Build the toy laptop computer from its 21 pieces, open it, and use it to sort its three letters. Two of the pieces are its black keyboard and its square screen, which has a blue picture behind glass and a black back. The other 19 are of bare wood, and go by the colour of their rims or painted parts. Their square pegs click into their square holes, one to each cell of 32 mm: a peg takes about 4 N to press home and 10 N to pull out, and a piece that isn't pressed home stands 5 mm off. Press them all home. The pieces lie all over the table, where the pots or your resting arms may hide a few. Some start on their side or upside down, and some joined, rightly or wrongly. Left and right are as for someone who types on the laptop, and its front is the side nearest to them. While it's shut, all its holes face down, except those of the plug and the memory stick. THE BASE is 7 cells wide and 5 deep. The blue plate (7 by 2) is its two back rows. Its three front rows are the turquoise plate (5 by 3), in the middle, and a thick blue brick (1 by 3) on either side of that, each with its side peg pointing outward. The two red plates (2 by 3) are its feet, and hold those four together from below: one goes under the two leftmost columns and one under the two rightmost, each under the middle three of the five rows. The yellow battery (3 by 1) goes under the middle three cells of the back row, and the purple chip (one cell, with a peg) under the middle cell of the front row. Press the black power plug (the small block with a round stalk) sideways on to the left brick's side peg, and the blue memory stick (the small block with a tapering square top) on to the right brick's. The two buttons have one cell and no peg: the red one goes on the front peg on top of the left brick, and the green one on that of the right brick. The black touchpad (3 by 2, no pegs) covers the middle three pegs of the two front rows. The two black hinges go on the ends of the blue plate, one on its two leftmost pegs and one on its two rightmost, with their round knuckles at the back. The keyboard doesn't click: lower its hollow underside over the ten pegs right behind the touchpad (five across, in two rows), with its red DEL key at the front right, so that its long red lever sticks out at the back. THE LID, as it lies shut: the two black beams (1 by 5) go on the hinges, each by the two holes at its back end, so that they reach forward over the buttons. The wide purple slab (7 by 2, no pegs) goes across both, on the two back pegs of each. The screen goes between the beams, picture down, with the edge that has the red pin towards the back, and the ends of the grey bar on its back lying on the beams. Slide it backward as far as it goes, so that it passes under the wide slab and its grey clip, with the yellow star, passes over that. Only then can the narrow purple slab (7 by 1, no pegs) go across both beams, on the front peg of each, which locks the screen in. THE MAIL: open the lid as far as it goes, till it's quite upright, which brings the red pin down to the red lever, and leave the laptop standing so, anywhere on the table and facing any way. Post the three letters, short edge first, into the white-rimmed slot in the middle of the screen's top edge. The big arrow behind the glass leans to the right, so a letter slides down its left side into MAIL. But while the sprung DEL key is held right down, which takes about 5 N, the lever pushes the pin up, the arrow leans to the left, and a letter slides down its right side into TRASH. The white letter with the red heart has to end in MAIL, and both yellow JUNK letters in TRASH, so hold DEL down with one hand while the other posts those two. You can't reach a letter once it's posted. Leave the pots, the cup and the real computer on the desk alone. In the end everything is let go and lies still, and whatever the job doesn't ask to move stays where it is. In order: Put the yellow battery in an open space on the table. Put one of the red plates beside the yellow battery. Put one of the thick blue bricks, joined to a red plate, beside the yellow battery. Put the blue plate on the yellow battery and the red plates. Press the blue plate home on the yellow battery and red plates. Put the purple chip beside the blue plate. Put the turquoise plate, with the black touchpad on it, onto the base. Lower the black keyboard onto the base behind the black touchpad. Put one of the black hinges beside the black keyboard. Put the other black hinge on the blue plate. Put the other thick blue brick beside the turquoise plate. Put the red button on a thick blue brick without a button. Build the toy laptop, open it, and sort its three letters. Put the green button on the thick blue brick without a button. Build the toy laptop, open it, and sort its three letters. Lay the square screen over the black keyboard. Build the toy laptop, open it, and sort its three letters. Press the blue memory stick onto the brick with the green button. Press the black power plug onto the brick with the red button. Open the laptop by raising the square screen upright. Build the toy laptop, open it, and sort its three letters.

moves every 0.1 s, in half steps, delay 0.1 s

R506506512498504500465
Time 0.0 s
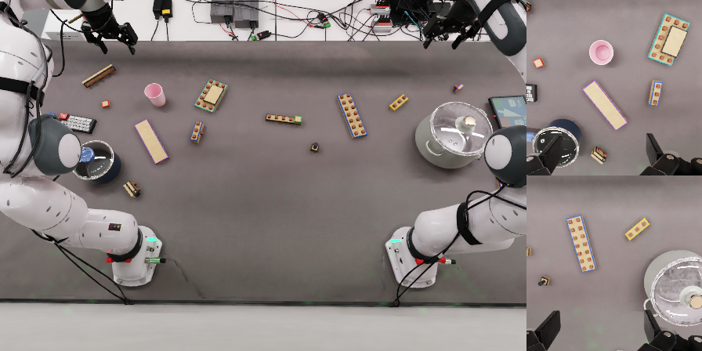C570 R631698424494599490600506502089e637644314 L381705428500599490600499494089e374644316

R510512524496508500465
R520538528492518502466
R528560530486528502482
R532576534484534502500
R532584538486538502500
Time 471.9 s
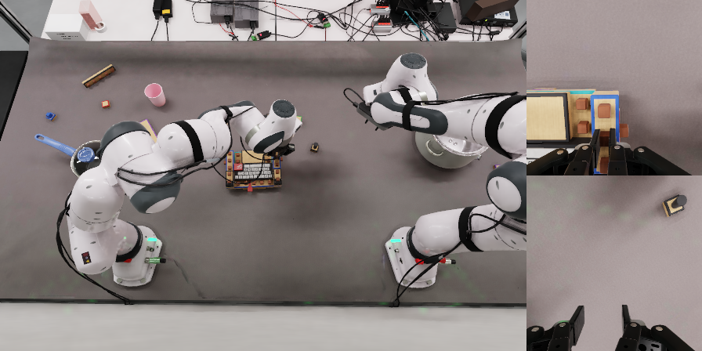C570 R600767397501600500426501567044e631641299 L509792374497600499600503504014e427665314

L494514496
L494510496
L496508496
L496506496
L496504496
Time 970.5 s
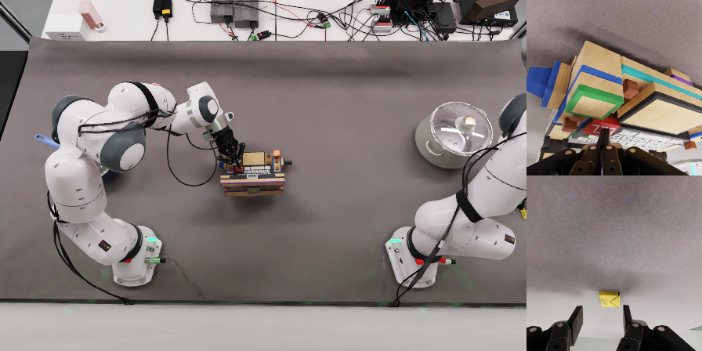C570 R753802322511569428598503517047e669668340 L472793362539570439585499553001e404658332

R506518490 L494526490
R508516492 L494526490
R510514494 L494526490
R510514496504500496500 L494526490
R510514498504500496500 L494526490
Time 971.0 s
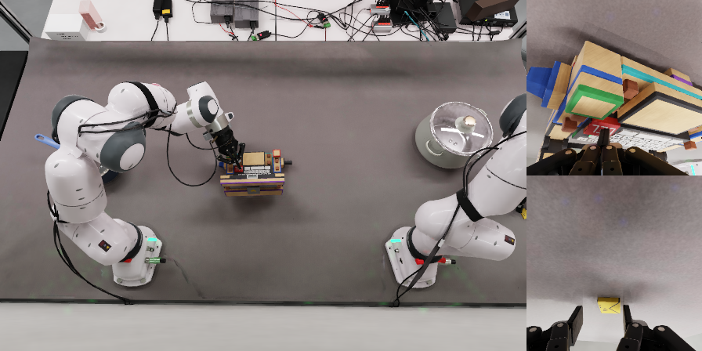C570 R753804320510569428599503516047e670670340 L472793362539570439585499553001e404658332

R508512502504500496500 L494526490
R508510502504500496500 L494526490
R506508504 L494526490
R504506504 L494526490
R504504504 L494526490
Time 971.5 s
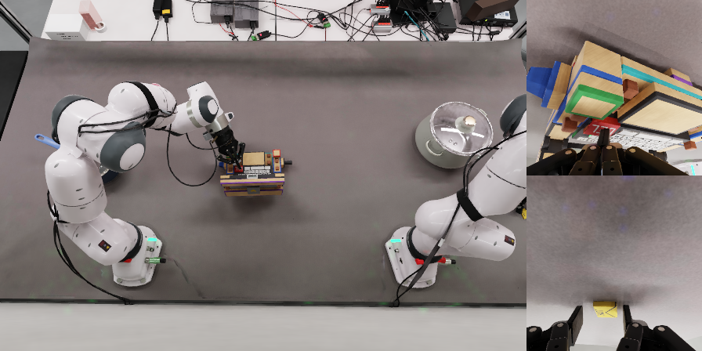C570 R754805320510570429599502517047e671670341 L472793362539570439585499553001e404658332

R504504502 L494526490
R504504502 L494526490
R504504502 L494526490
R504504502 L494526490
R504504502 L494526490
R502504502 L494526490
L494526490
L494526490
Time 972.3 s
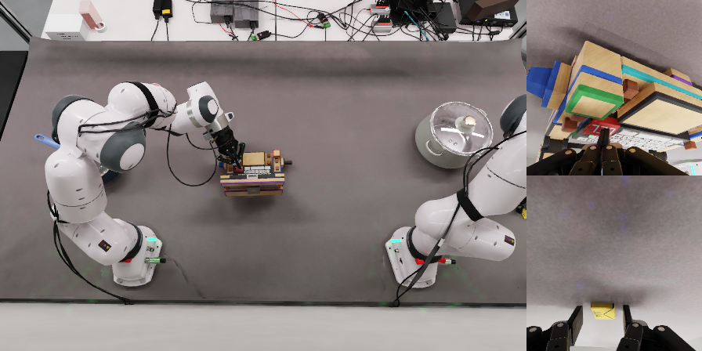C570 R755806321511570430599502517047e671670341 L472793362539570439585499553001e404658332

L494526490
L494526490
L494526490
L494526490
R498498498500498500460 L494526490
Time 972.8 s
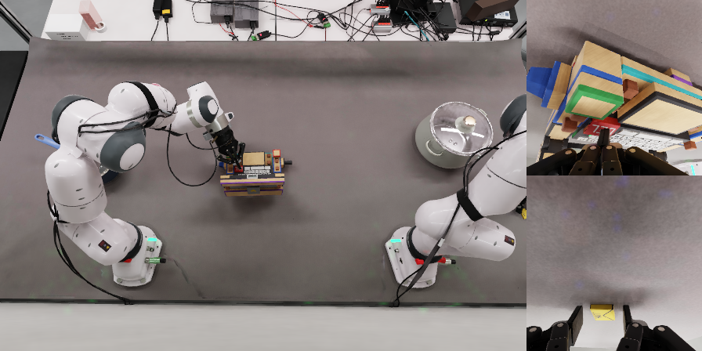C570 R755806321511570430599501516047e671670341 L472793362539570439585499553001e404658332

R498498500500498500460 L494526490
R498498498500498500460 L494526490
R494500496500498500470 L494526490
R492502496498498500476 L494526490
R492502496498498500476 L494526490
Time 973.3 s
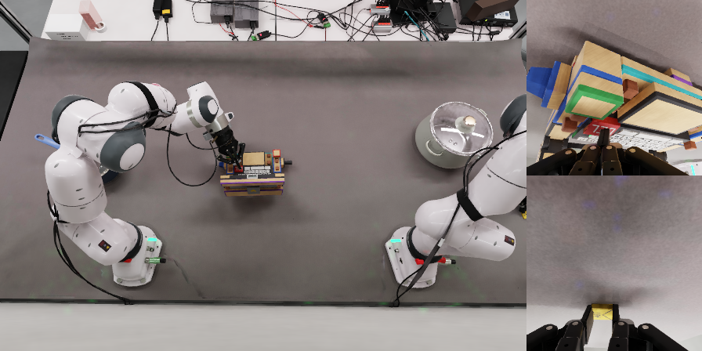C570 R755806321511571430599500516025e671670341 L472793362539570439585499553001e404658332

R492502496498498500476 L494526490
R492502496 L494526490
R492502496 L494526490
R492502496 L494526490
R492502496 L494526490
R494502496 L494526490
R494502496 L494526490
R498484504504500500490 L494526490
R500468512508502498490 L494526490
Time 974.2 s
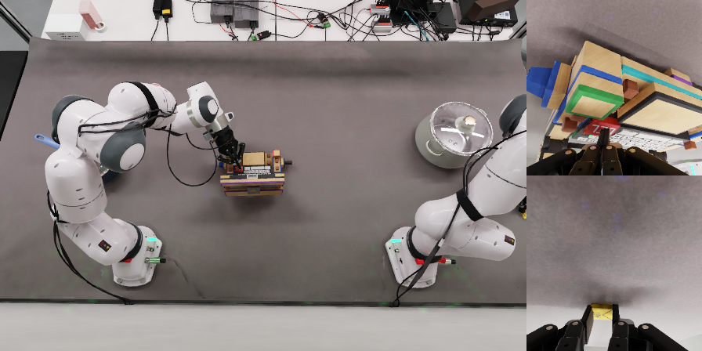C570 R755806321512570430599500517025e671670340 L472793362539570439585499553001e404658332

R502444516510502498490 L494526490
R504420520512502498490 L494526490
R510390526514500496490 L494526490
R510368526512498494490 L494526490
R512346536512496492490 L494526490
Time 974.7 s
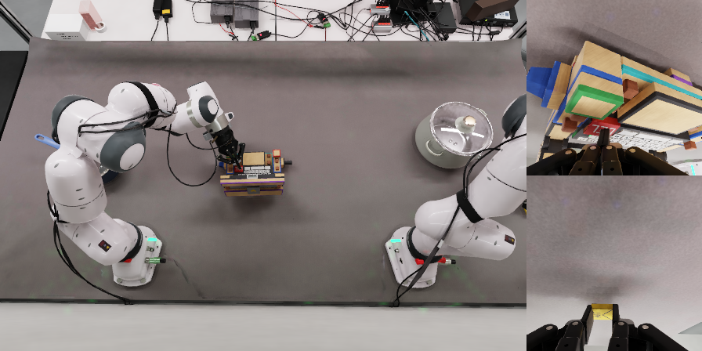C570 R757797325514573434598496517025e667664336 L472793362539570439585499553001e404658332

R514334544512494490490 L494526490
R508330554512492486490 L494526490
R504330558512492484490 L494526490
R492338564510492484490 L494526490
R484344566508492484490 L494526490
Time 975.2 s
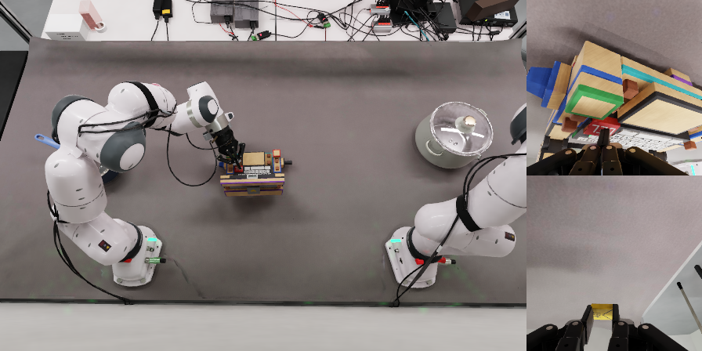C570 R758772337525576440597486522025e659652323 L472793362539570439585499553001e404658332

R474354572508492484490 L494526490
R468362578508494482490 L494526490
R458374584506494482490 L494526490
R450382588506494482490 L494526490
R446398580506496484490 L494526490
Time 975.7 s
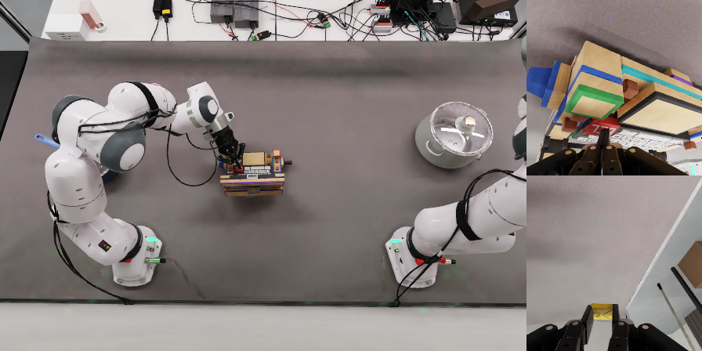C570 R750753354536577447593476527025e652646313 L472793362539570439585499553001e404658332

R448412570506496486490 L494526490
R452422560506498488490 L494526490
R452428554506498488490 L494526490
R450430552506498488490 L494526490
R446432552508498488490 L494526490
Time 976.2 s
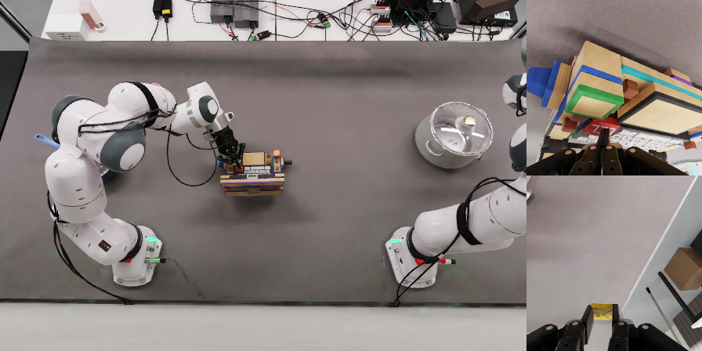C570 R737746368542577452590468529025e649644309 L472793362539570439585499553001e404658332

R464438536506498490490 L494526490
R462440534506498490490 L494526490
R458442534506500490490 L494526490
R446442540508500490490 L494526490
R458446530506500492490 L494526490
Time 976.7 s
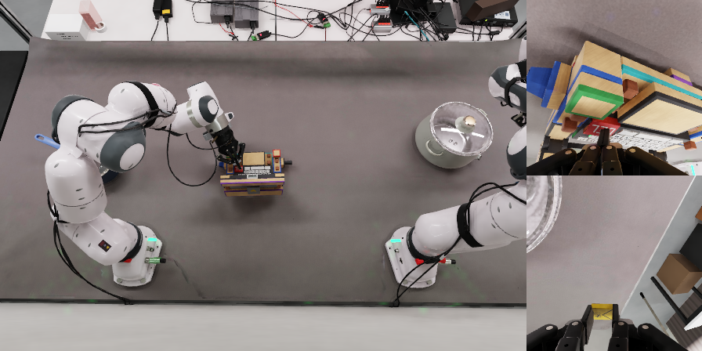C570 R727742378547577457588463530024e646643307 L472793362539570439585499553001e404658332

R454448530506498492490 L494526490
R452448528508500490490 L494526490
R450450530508500490490 L494526490
R452452526508500492490 L494526490
R460454518506500492490 L494526490
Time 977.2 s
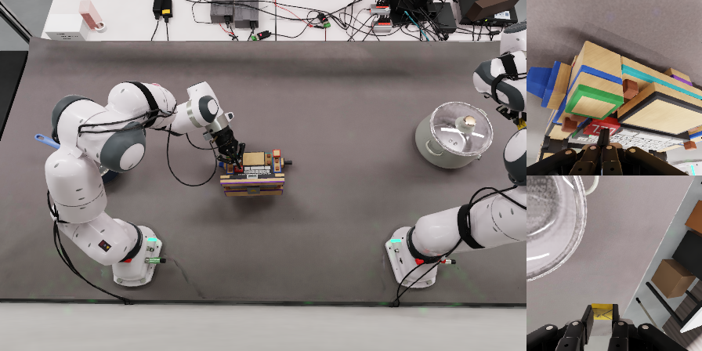C570 R715739387551577462586458530024e644643306 L472793362539570439585499553001e404658332

R470458512506502492490 L494526490
R478460506504502494490 L494526490
R484462502504504494490 L494526490
R488462498504504494490 L494526490
R490462498504504494490 L494526490
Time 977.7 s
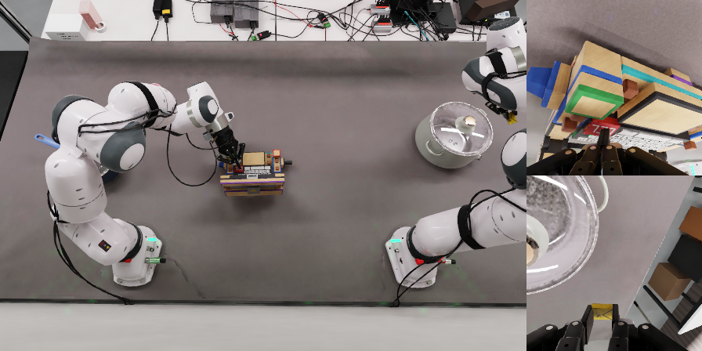C570 R709739390553577465584455529024e643643306 L472793362539570439585499553001e404658332

R492462498504502494490 L494526490
R492462498502502496490 L494526490
R492462496502502496490 L494526490
R498462494 L494526490
R502462490 L494526490
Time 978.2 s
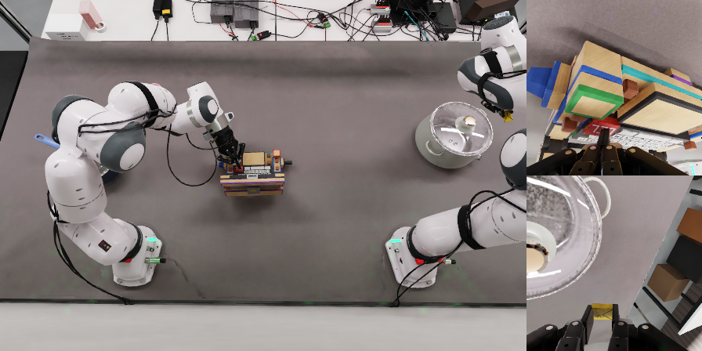C570 R706739392554577466584454529024e643643306 L472793362539570439585499553001e404658332

R506462488 L494526490
R506462488 L494526490
R506462488 L494526490
R506464488 L494526490
R506466492 L494526490
R506474496 L494526490
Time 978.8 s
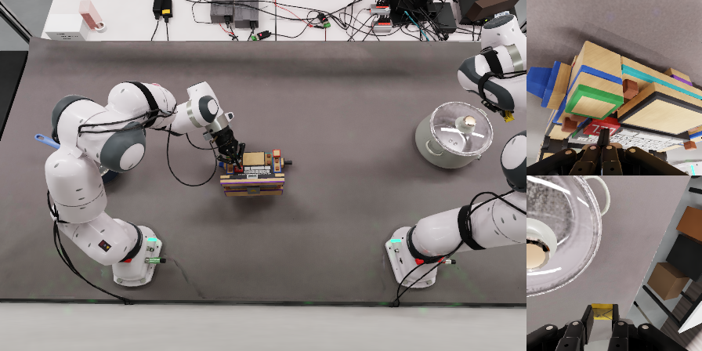C570 R706736391554577466584453528024e643642305 L472793362539570439585499553001e404658332

R506484500 L494526490
R508488500 L494526490
R506490500 L494526490
R506490500 L494526490
R506490500 L494526490
R508490500 L494526490
R508490500 L494526490
R506492500 L494526490
R506492502 L494526490
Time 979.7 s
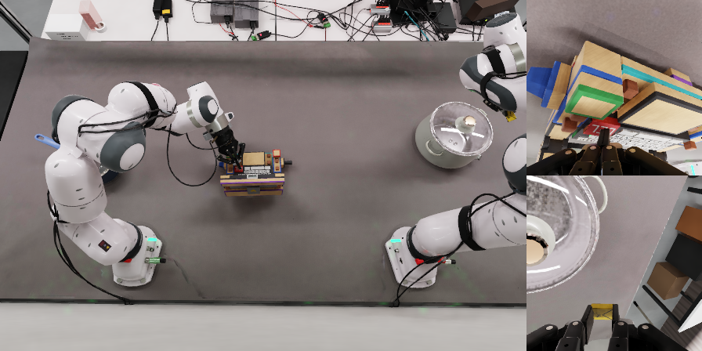C570 R706735391554577466584453527024e643642304 L472793362539570439585499553001e404658332

R506492502 L494526490
R506492502 L494526490
R506492502 L494526490
R480490516504498496490 L494526490
R452488530508496496490 L494526490
R428488542510494496490 L494526490
R432490538508494496490 L494526490
R428492536510494496490 L494526490
R428494536510496496490 L494526490
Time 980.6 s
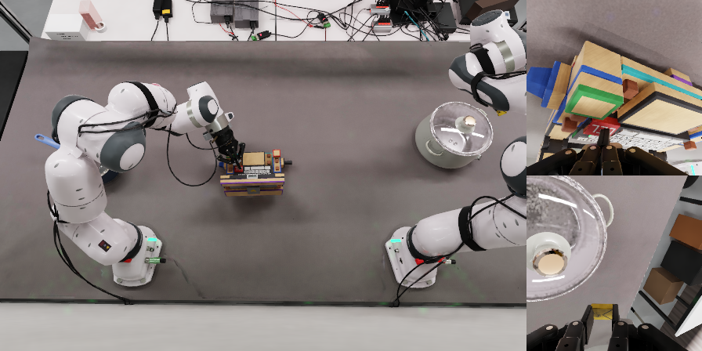C570 R696733397558576472581449528024e641642303 L472793362539570439585499553001e404658332

R422494540512496496490 L494526490
R434496532510498498490 L494526490
R430496532512498498490 L494526490
R426496534512498500490 L494526490
R418496538514498500490 L494526490
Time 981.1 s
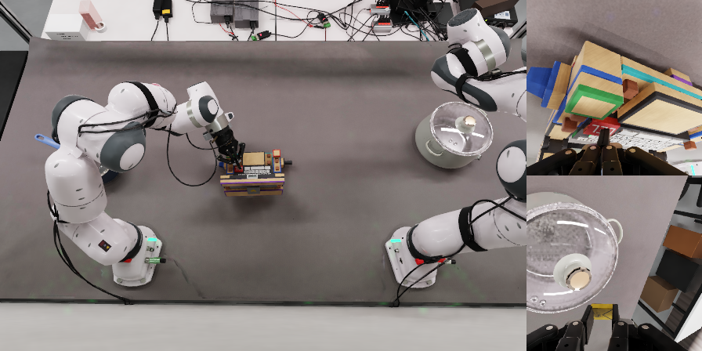C570 R682733403561576479579444526024e639642304 L472793362539570439585499553001e404658332

R428498532512498500490 L494526490
R424500532512498502490 L494526490
R420502530512498502490 L494526490
R412502532514498502490 L494526490
R424504528512498502490 L494526490
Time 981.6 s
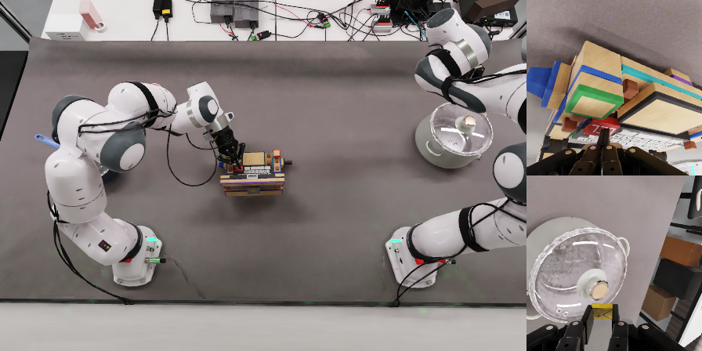C570 R668732409563576487577440524024e637642304 L472793362539570439585499553001e404658332

R420506526512498504490 L494526490
R416506526512498504490 L494526490
R408508526514498506490 L494526490
R420508524510498506490 L494526490
R416510520512498506490 L494526490
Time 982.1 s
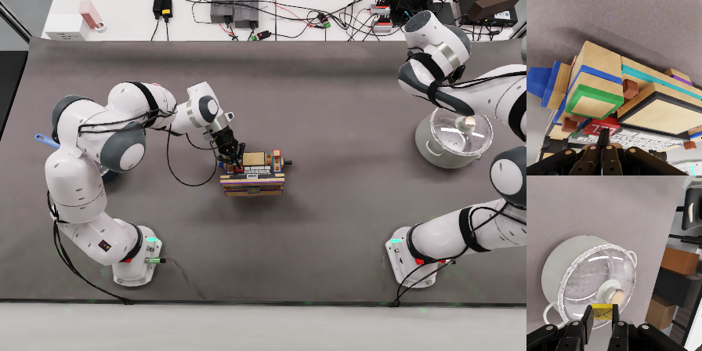C570 R653731412565576496575437521024e634642303 L472793362539570439585499553001e404658332

R412512518512498508490 L494526490
R402514518514498508490 L494526490
R418514516510498508490 L494526490
R414516514510498508490 L494526490
R410518514512498510490 L494526490
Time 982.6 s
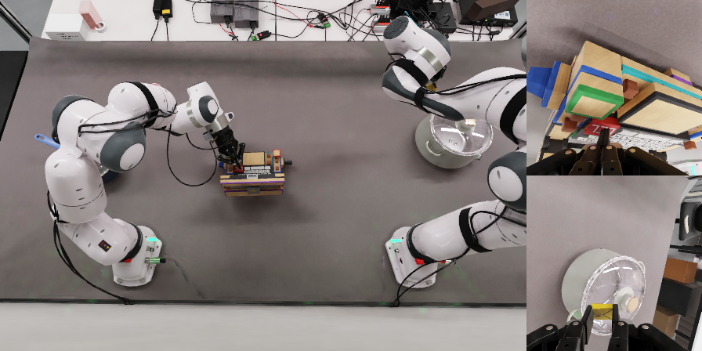C570 R639731413565576503575436518024e632642303 L472793362539570439585499553001e404658332

R400518514514498510490 L494526490
R416518512510498510490 L494526490
R414520510510498510490 L494526490
R410522510510498510490 L494526490
R400522510512498510490 L494526490
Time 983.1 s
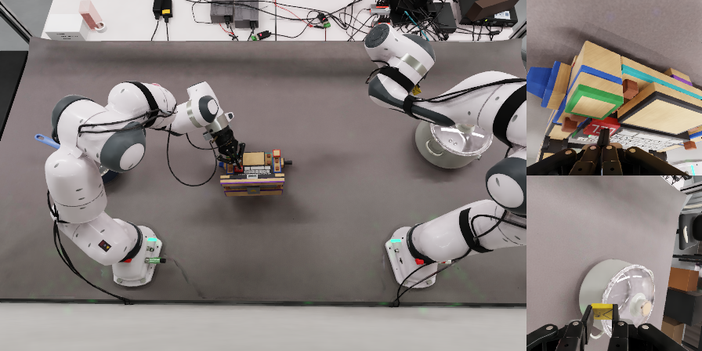C570 R624730414563576512575435514024e630642302 L472793362539570439585499553001e404658332

R414524510508498510490 L494526490
R412524510508498510490 L494526490
R408522512510498512490 L494526490
R398522512512498512490 L494526490
R412522510508498510490 L494526490
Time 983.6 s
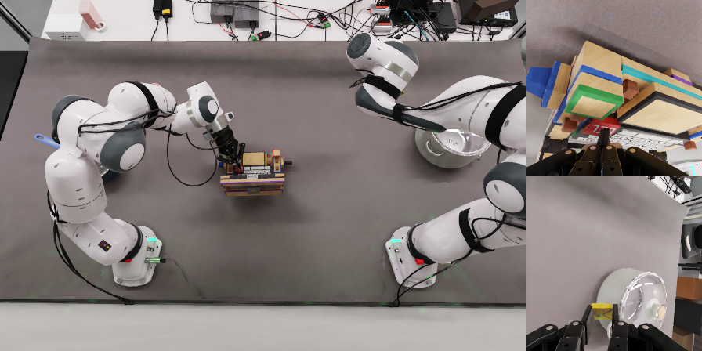C570 R609731413561577520577437510024e628642302 L472793362539570439585499553001e404658332

R408522508508498510490 L494526490
R406522510508498510490 L494526490
R396520510510498512490 L494526490
R412520512508498510490 L494526490
R410520508508498512490 L494526490
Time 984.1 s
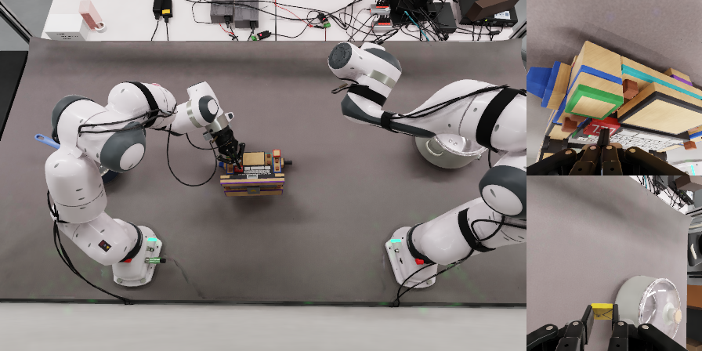C570 R593731411558577527579439507024e625642303 L472793362539570439585499553001e404658332

R406520506510498512490 L494526490
R398518504512498512490 L494526490
R414518506508498510490 L494526490
R412516502508496510490 L494526490
R410516502510496510490 L494526490
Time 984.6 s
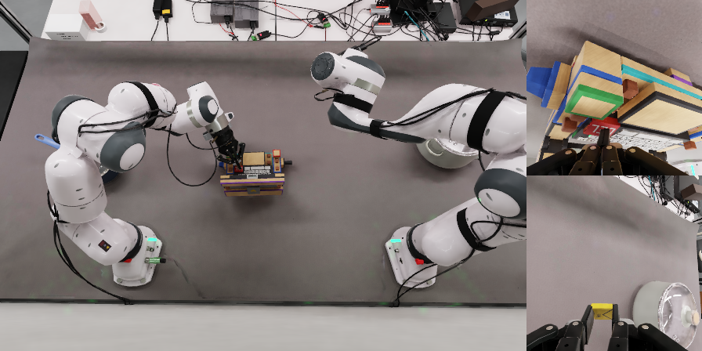C570 R579732409553578533581442504024e623643303 L472793362539570439585499553001e404658332

R400516498512496512490 L494526490
R418516500510496510490 L494526490
R416516496510496510490 L494526490
R414516492510496510490 L494526490
R404514488510496512490 L494526490
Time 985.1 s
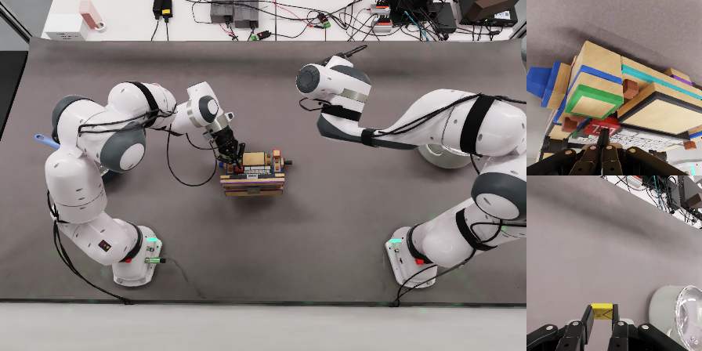C570 R565732405549577540584446502024e620643303 L472793362539570439585499553001e404658332

R420514492508496510490 L494526490
R418514488508496510490 L494526490
R416516486508496512490 L494526490
R406516478510496514490 L494526490
R420516486508496512490 L494526490
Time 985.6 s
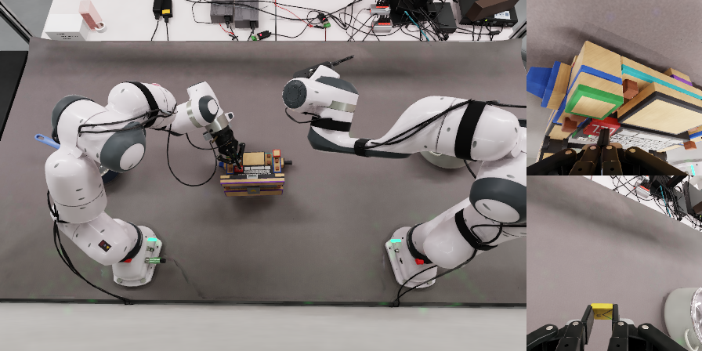C570 R552731399543577547587451500024e618644303 L472793362539570439585499553001e404658332

R418516480508496512490 L494526490
R414516478508496512490 L494526490
R406516472508496514490 L494526490
R420516480506496512490 L494526490
R420518476506496512490 L494526490
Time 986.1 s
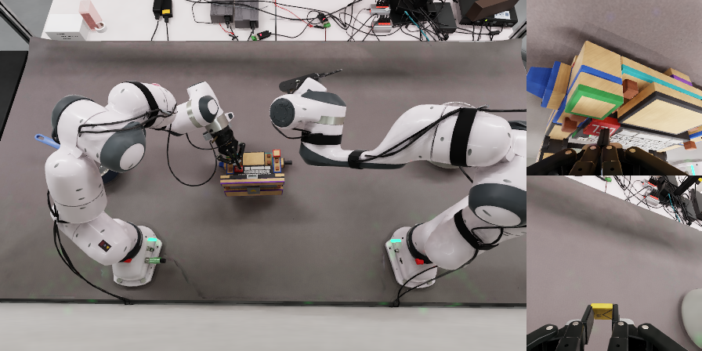C570 R538731392537576553590457499024e615644302 L472793362539570439585499553001e404658332

R418516472506496514490 L494526490
R408516464508496516490 L494526490
R422516472506496512490 L494526490
R422518468504496512490 L494526490
R422518464504496514490 L494526490
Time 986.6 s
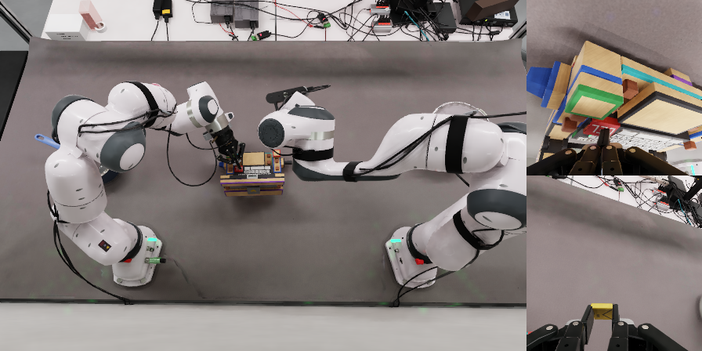C570 R527731384531575558593463499024e613645301 L472793362539570439585499553001e404658332

R414518458506496516490 L494526490
R428516468504496514490 L494526490
R428518462504496514490 L494526490
R426516458504496514490 L494526490
R420518448504494516490 L494526490
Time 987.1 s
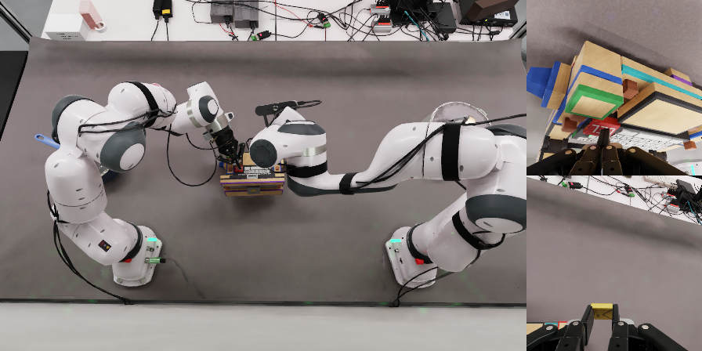C570 R516730375524574563596470499024e611645300 L472793362539570439585499553001e404658332

R432518460502496514490 L494526490
R432520456502496514490 L494526490
R430520452502496516490 L494526490
R422520442502494518490 L494526490
R434520454500496514490 L494526490
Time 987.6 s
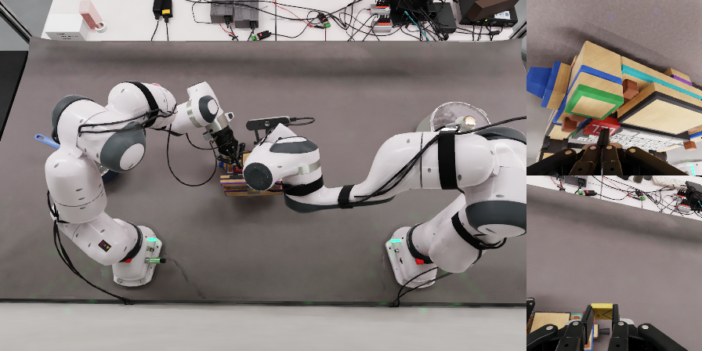C570 R506730364516573566598479500024e609646298 L472793362539570439585499553001e404658332

R436524450500496512490 L494526490
R436528448500496514490 L494526490
R430532438502496516490 L494526490
R442532452500496512490 L494526490
R444538450500496512490 L494526490
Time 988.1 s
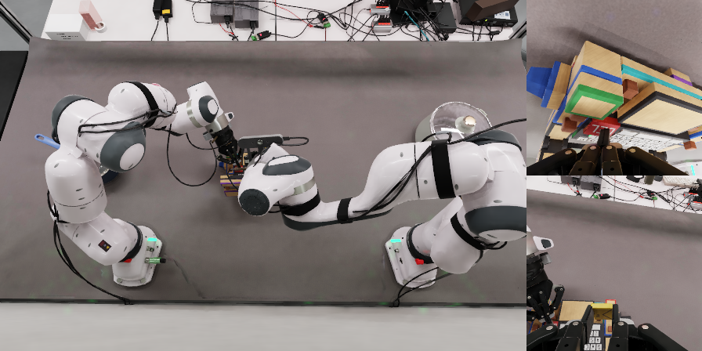C570 R498732352508572569599487502024e607646297 L472793362539570439585499553001e404658332

R448540456498496512490 L494526490
R448540456498498512490 L494526490
R452540460498498510490 L494526490
R456540466498498510490 L494526490
R460538474496498510490 L494526490
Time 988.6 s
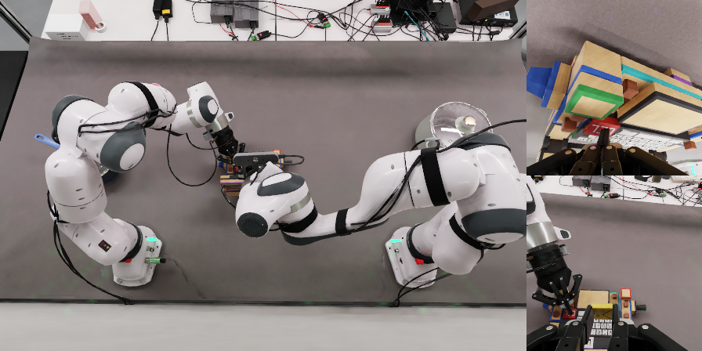C570 R492735343503571571600493503024e604647296 L472793362539570439585499553001e404658332

R464536480496498508490 L494526490
R468534486496498506490 L494526490
R470534488496498506490 L494526490
R472532490496498506490 L494526490
R472532490496498506490 L494526490
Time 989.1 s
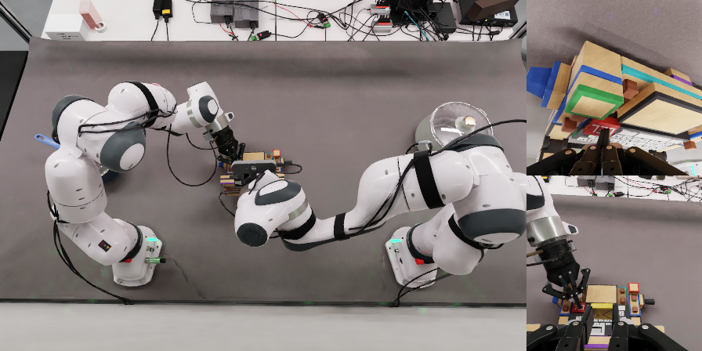C570 R490738340500570571600497503024e602648296 L472793362539570439585499553001e404658332

R472534492498500506490 L494526490
R474532494498500506490 L494526490
R476528496 L494526490
R478526498 L494526490
R478522500 L494526490
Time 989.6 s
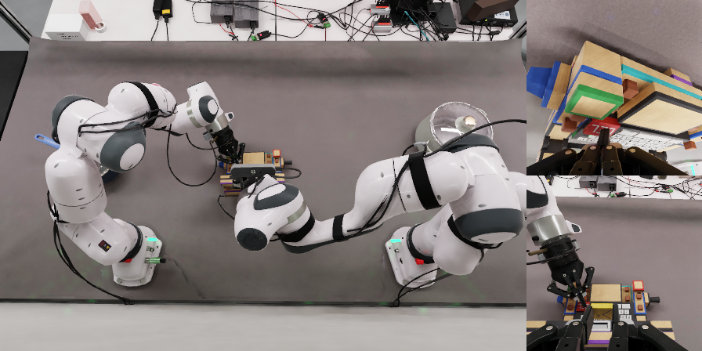C570 R488739339499570572600499503024e601649296 L472793362539570439585499553001e404658332

R480520500 L494526490
R480520500496498502490 L494526490
R480522500496498502490 L494526490
R480522498496498502490 L494526490
R480522498494498502490 L494526490
R480522498494498502490 L494526490
R482522498494498502490 L494526490
R482522500 L494526490
R482522500 L494526490
R482522500 L494526490
R484522500 L494526490
R484522500 L494526490
R486520502 L494526490
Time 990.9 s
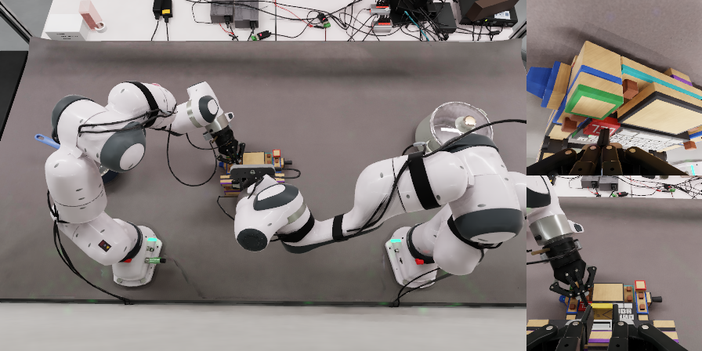C570 R487740339497570572600500504024e601649296 L472793362539570439585499553001e404658332

R486518502 L494526490
R488516504 L494526490
R490514504 L494526490
R492510504 L494526490
R492508504 L494526490
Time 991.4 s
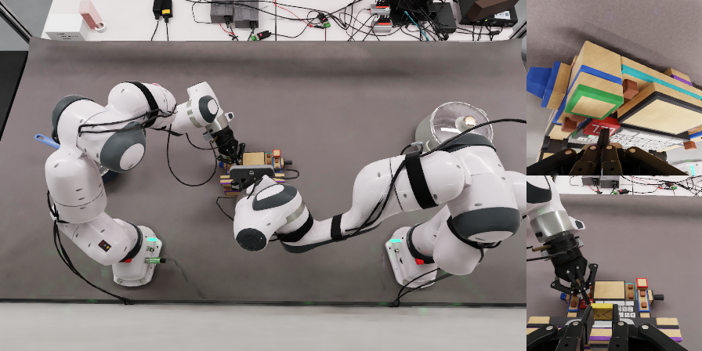C570 R487741338497570571600500504024e600649297 L472793362539570439585499553001e404658332

R492508504 L494526490
R494508504 L494526490
R494508504 L494526490
R496506504 L494526490
R496506504 L494526490
R496506504 L494526490
R496506504 L494526490
R496506504 L494526490
R496506502 L494526490
R498504502 L494526490
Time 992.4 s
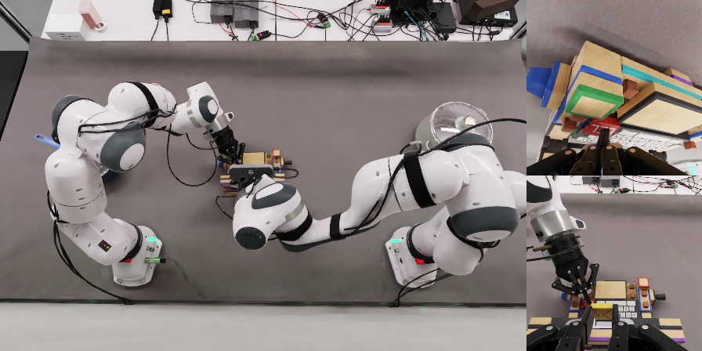C570 R486742339497571571600500504024e600650297 L472793362539570439585499553001e404658332

L494526490
L494526490
L494526490
L494526490
R502508498 L494526490
R504516498500500496490 L494526490
R504516498 L494526490
R504516498 L494526490
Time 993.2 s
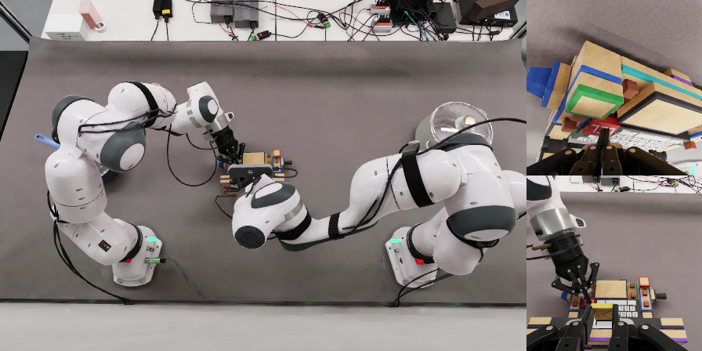C570 R486743339497571570600500504024e599650298 L472793362539570439585499553001e404658332

R504514498 L494526490
R502510498 L494526490
R502510498 L494526490
R500510500 L494526490
R500508500 L494526490
